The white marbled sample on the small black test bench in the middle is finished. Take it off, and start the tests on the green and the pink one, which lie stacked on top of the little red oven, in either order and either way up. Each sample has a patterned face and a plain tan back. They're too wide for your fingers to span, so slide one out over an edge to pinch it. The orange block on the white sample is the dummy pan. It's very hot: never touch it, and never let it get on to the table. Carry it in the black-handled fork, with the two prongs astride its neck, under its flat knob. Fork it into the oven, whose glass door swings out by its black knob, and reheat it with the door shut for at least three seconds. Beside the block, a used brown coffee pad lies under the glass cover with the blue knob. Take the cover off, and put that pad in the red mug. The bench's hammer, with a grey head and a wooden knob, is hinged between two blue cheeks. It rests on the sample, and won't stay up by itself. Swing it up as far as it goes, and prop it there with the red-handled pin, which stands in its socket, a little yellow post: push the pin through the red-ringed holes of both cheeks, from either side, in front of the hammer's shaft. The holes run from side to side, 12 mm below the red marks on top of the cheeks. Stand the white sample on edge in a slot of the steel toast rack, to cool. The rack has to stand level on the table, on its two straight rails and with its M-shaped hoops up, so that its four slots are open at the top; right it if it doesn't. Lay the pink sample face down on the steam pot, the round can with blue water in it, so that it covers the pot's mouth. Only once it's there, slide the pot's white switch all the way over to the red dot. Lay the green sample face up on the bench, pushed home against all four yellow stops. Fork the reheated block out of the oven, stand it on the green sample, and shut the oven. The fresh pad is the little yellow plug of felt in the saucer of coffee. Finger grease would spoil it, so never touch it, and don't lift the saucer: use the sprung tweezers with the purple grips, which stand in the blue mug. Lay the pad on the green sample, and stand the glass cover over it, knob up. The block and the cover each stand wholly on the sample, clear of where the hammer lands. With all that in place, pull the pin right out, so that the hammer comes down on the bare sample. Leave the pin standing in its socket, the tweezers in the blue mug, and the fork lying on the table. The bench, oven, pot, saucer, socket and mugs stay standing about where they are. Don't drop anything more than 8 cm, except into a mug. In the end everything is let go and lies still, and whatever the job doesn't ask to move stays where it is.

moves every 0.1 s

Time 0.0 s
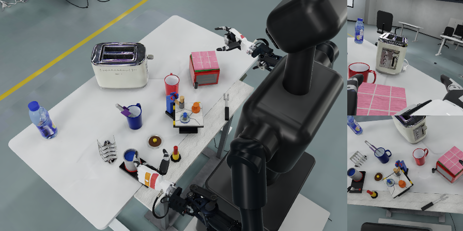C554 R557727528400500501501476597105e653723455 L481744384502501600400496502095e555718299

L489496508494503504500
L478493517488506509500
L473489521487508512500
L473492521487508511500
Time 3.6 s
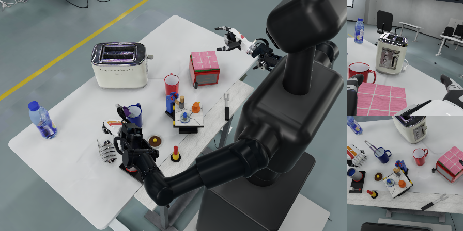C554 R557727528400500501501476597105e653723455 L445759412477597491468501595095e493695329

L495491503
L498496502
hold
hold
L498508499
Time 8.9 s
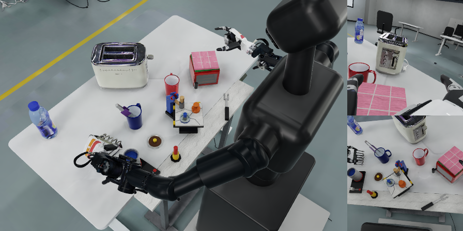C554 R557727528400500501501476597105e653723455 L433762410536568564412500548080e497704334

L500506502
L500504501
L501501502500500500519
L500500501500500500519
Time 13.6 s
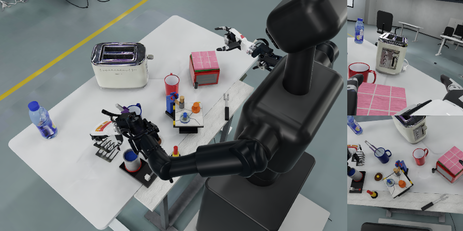C554 R557727528400500501501476597105e653723455 L434766416497600496412499548088e495701350

L501509499
L503511498
L504514497e506510502
L505516496e507511502
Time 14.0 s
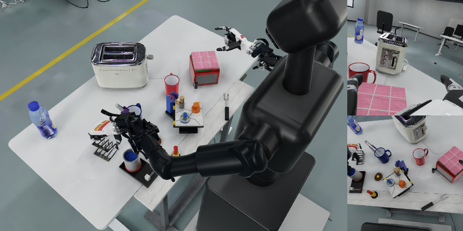C554 R557727528400500501501476597105e653723455 L432766417494600498412496548088e496702351

L508517495497500497500
L508517494497501497460
L509516494497501497460
L508516493497500497460
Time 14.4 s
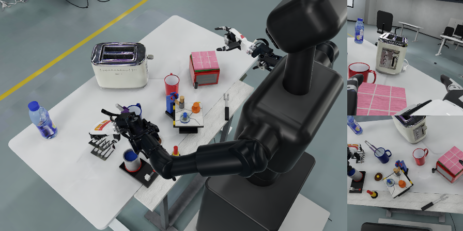C554 R557727528400500501501476597105e653723455 L433767418495600498413497549052e497703352

L507515492497499497460e503505498
L507513492498500497460
L507513492498500497460
L507513492498500497460
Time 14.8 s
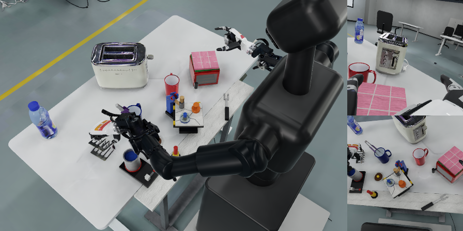C554 R557727528400500501501476597105e653723455 L433767418494600498413496549051e497703352

L507513493497500497490
L506513493497500497490
L506513493497500497490
L507513493497500497490
L507513493497500497490
L507513493497500497490
L507513493497500497490
L507513493497500497490
L507501493497500497540
L507489494497500497540
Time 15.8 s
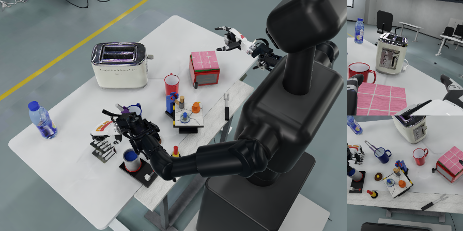C554 R557727528400500501501476597105e653723455 L435767416498600495413500549064e496703351

L502476497499500499538
L498468501501500501515
L498480500501500501507
L498493499
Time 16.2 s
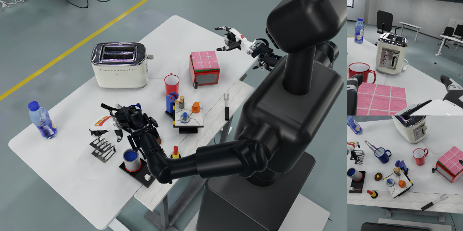C554 R557727528400500501501476597105e653723455 L435759417497600496413500549087e494700348

hold
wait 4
L498500501496502502500
L495501502493505504500
L495499505494505504500
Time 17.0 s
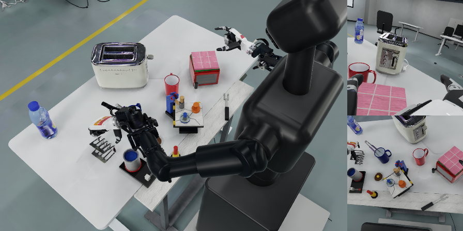C554 R557727528400500501501476597105e653723455 L434759416494599489415500552087e494699349

L496499505494504504500
L495499505493505505500
L496499505494505504500
L498499504498502502500e503504504
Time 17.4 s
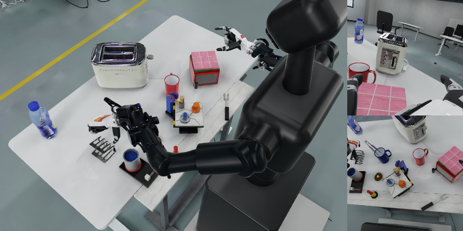C554 R557727528400500501501476597105e653723455 L432759417487597482418500557087e494698352

L500499502e503505501
L503503500
L502502501
hold
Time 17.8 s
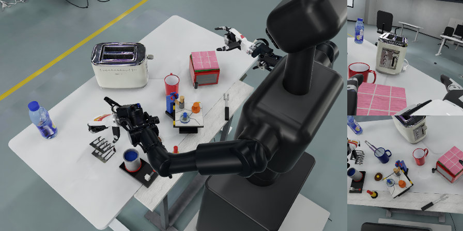C554 R557727528400500501501476597105e653723455 L432759417487597482418500557087e495699353

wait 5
L499502499497501502500
L499504498495501504500
L500504499495500503500
L500505499495500503500
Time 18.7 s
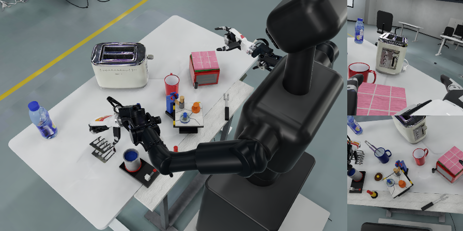C554 R557727528400500501501476597105e653723455 L432761416483595475418500558088e496700355

L499504499495500504500
L500504499495500504500
L500504499496500503500e507510505
L500505499497500502500e507510504
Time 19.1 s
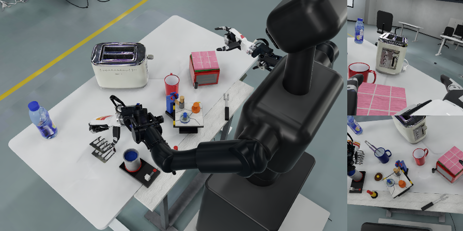C554 R557727528400500501501476597105e653723455 L431762416477592469418499558088e497702357

L503510498
L501508498
L499506498
L499505498
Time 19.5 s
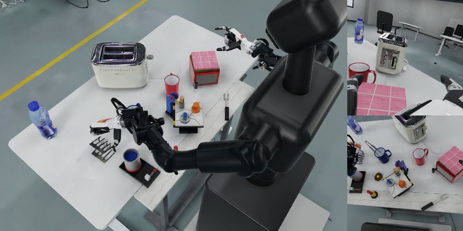C554 R557727528400500501501476597105e653723455 L431765415478592468418500558088e498704358

L499505499
L499506499
L499505498
L499505498
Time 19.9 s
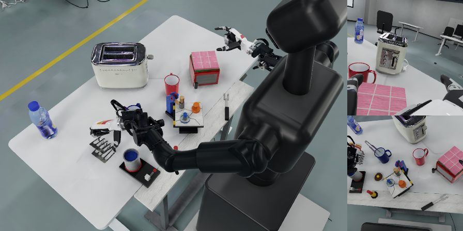C554 R557727528400500501501476597105e653723455 L431767414478592468418500558088e499704358

L499506498e504506501
L499506498
L502505499499500500460
L501501500499500500460
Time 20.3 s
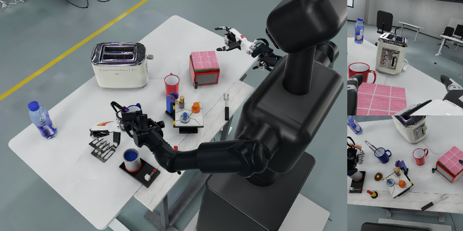C554 R557727528400500501501476597105e653723455 L431768414477592468418500558080e500706358

L500500500500500500460
L499500500500500500460
L499500500500500500460
hold
